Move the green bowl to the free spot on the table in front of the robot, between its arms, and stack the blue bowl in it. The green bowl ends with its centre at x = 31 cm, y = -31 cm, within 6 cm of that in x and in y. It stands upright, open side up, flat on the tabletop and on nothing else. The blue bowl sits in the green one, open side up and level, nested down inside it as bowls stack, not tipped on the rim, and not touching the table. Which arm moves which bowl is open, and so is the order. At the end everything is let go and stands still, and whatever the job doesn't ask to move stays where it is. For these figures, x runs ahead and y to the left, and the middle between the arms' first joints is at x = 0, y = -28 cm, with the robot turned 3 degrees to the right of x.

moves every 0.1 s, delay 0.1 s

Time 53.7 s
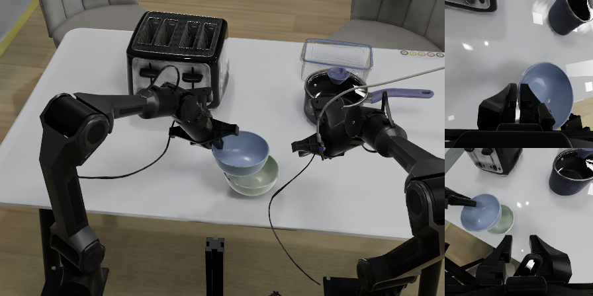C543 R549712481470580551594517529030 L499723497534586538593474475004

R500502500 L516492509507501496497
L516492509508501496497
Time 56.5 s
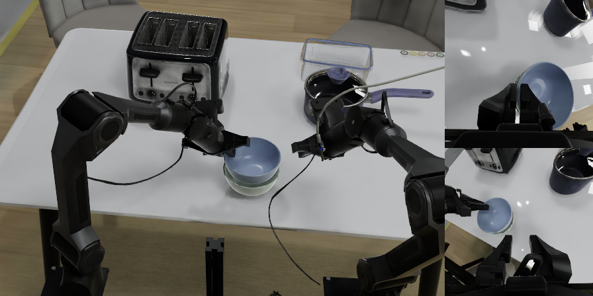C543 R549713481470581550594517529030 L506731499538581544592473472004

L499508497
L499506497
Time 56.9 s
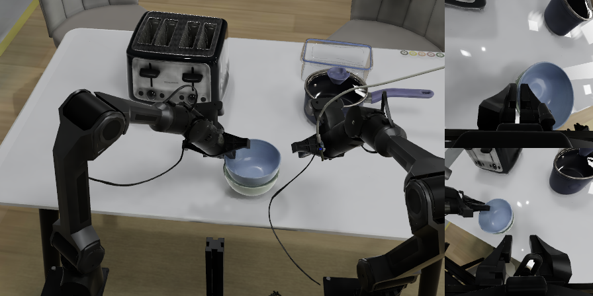C543 R549713481470581550594517529030 L506732499538581544592473472004

L498505497
L499504497
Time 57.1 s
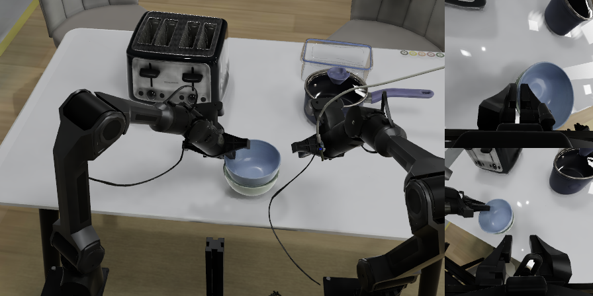C543 R549713481470581550594517529030 L506732499537582544592473472004

L499503498
L500502498
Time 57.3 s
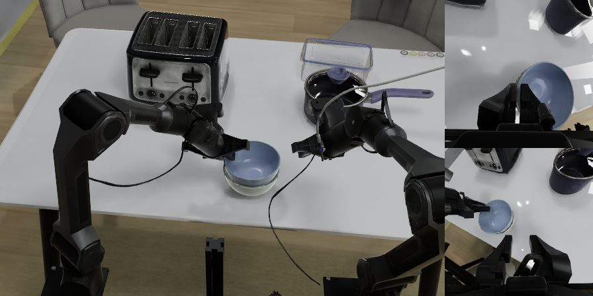C543 R549713481470581550594517529030 L506733498537582544592473472004

hold
hold
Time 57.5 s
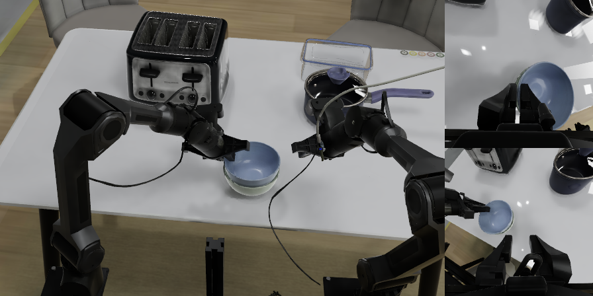C543 R549713481470581550594517529030 L505733498537582543592473473004

hold
hold
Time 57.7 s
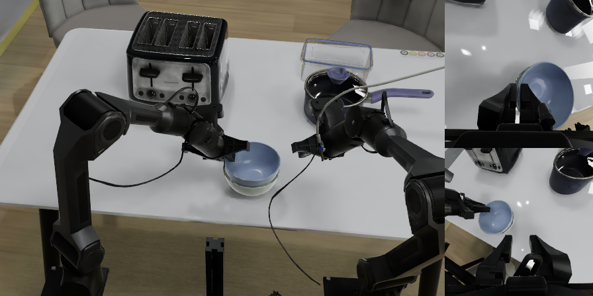C543 R549713481470581550594517529030 L505733498537582543592473473004

L500500500500500500527
L500500500500500500527
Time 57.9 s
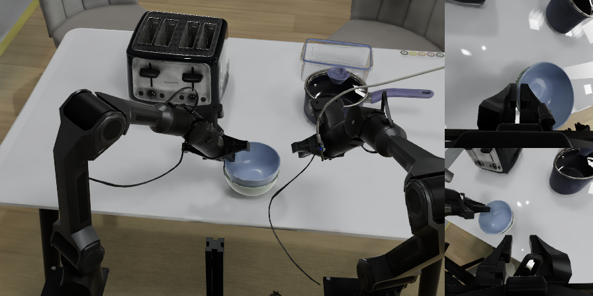C543 R549713481470581550594517529030 L506733498537582543592473473008

L499500500500500500518
hold
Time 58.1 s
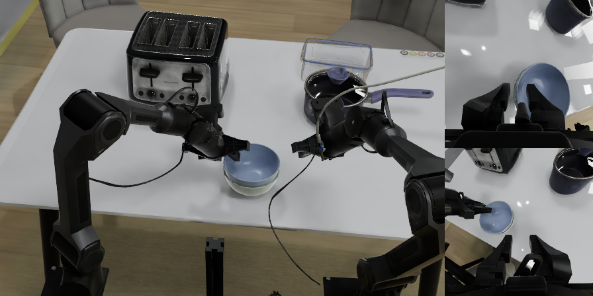C543 R549713481470581550594517529030 L506733498537582544592473473029

hold
hold
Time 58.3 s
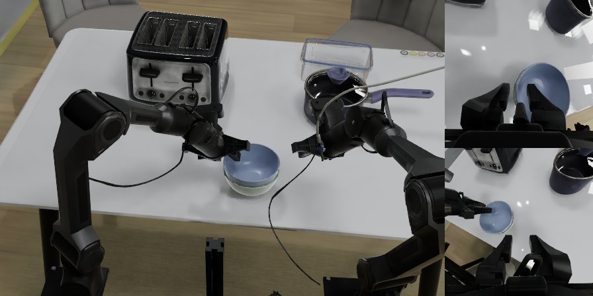C543 R549713481470581550594517529030 L506733498537582544592473473030

hold
L499487500
L498473500
L486456494502500499500
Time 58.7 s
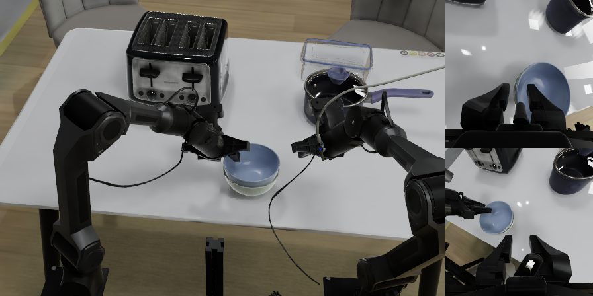C543 R549713481470581550594517529030 L505732498537582543592473472030

L473444488504499496500
L466446485504499495500
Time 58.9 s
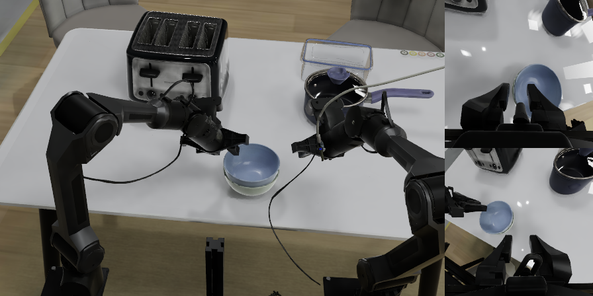C543 R549713481470581550594517529030 L503722497539580546592472471030

L464455484503499496500
L476475489
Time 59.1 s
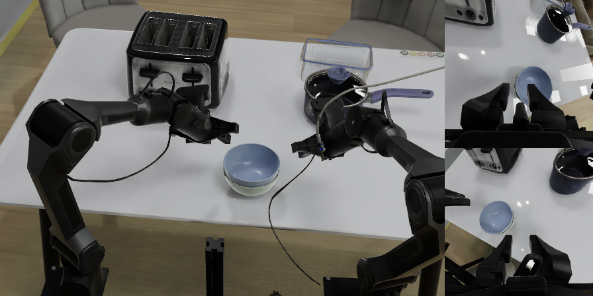C543 R549713481470581550594517529030 L498715495541578548591470471030

L488490493
L496500497
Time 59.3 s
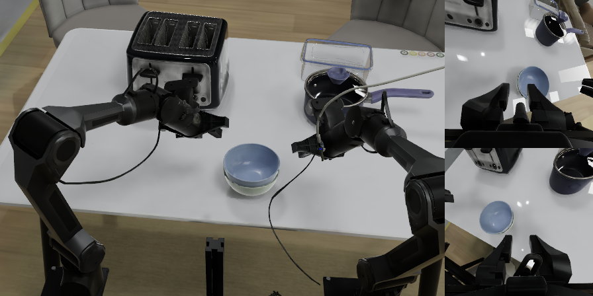C543 R549713481470581550594517529030 L495710493542577549590470470030

L498502499
L499502500
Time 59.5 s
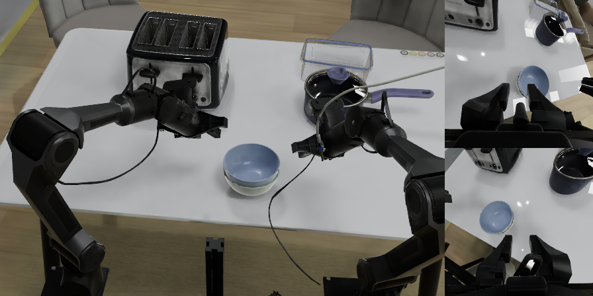C543 R549713481470581550594517529030 L494710493542577549590470470030

hold
hold
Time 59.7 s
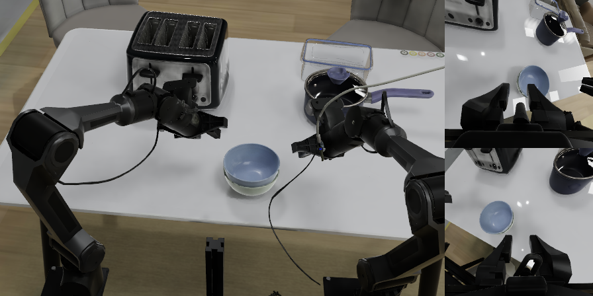C543 R549713481470581550594517529030 L494710493542577548591469470030

hold
hold
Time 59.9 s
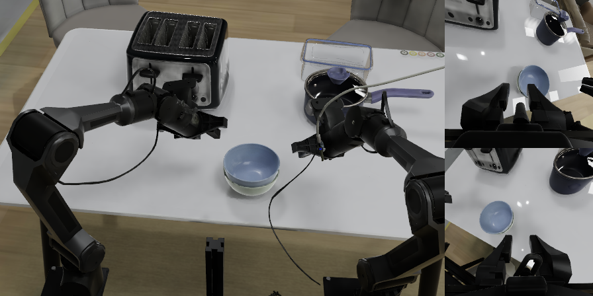C543 R549713481470581550594517529030 L494710493542577548591469471030

hold
hold
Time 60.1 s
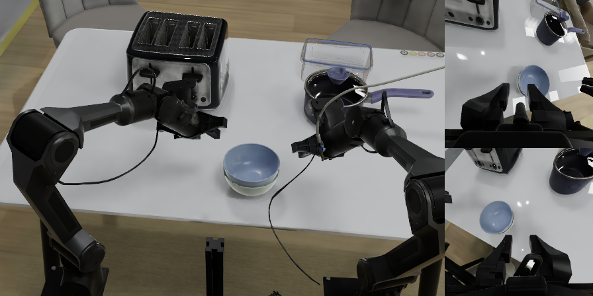C543 R549713481470581550594517529030 L494710493542577548591469471030

hold
hold
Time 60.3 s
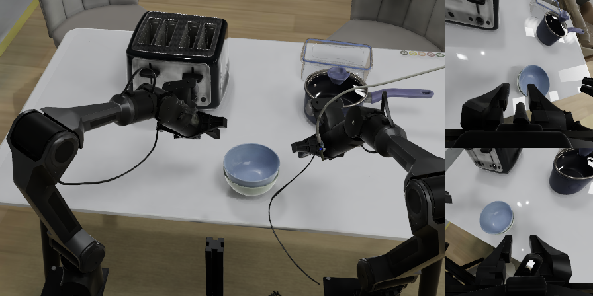C543 R549713481470581550594517529030 L494710493542577548591469471030

hold
hold
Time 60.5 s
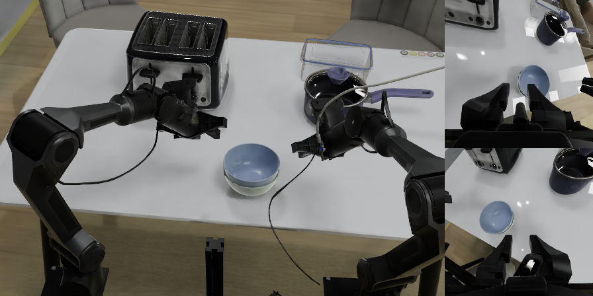C543 R549713481470581550594517529030 L494710493542577548591469471030

hold
hold
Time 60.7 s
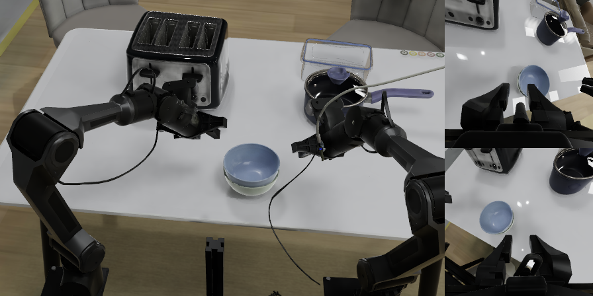C543 R549713481470581550594517529030 L494710493542577548591469471030

hold
hold
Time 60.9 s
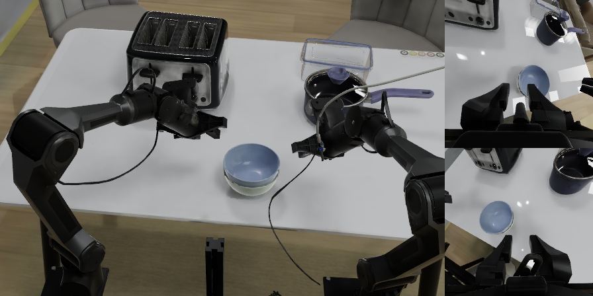C543 R549713481470581550594517529030 L494710493542577548591469471030

hold
hold
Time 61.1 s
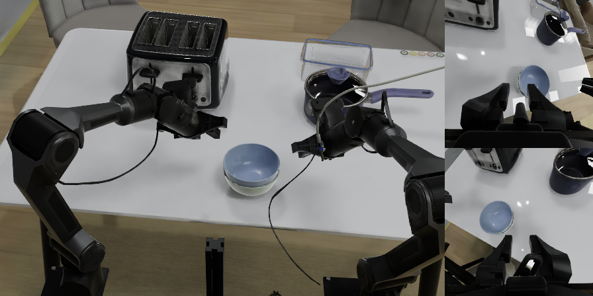C543 R549713481470581550594517529030 L494710493542577548591469471030

done
